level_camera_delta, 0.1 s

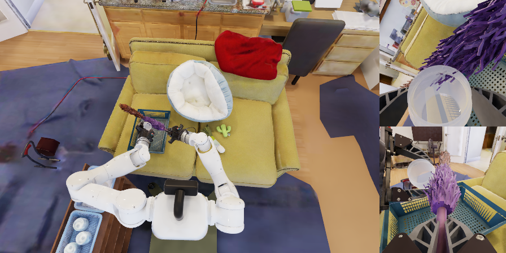R -158 1195 640, -80 37 47, 51 -1 86, 5. L -294 1188 678, -3 40 92, 56 77 -32, 64. Camera 1403, 0 87 49, 100 0 0

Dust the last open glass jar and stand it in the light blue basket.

R548502470499500500495 L501500500500500500459
